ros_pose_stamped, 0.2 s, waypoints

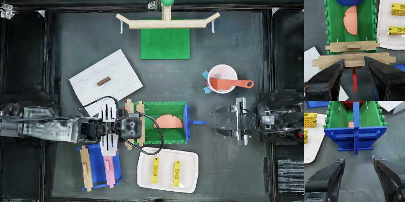R -12 -189 94, -1 90 -43, 100 1 0, 44. L -19 88 191, 1 -47 -88, -100 -2 0, 33. Camera 5 0 900, 7 2 -100, -1 -100 -2
right_pose: {position: {x: -0.0119, y: -0.1890, z: 0.0944}, orientation: {x: -0.597, y: -0.601, z: -0.373, w: 0.379}}
right_gripper: {position: 0.0436}
left_pose: {position: {x: -0.0185, y: 0.0878, z: 0.1915}, orientation: {x: 0.693, y: -0.680, z: 0.172, w: 0.170}}
left_gripper: {position: 0.0327}

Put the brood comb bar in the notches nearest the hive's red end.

right_gripper: {position: 0.0444}
left_pose: {position: {x: -0.0186, y: 0.0917, z: 0.1761}, orientation: {x: 0.694, y: -0.682, z: 0.165, w: 0.162}}
left_gripper: {position: 0.0000}
